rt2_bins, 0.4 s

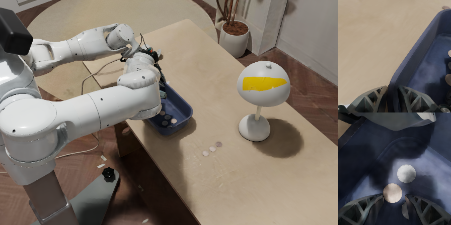R 480 95 12, 24 19 -95, 63 -78 1, 33. L 560 130 47, 38 -60 -71, -83 -56 4, 11. Camera -43 -792 1086, 38 55 -74, 82 -57 0

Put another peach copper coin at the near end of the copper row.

0 128 128 124 128 128 128 155 128 128 128 128 128 128 245
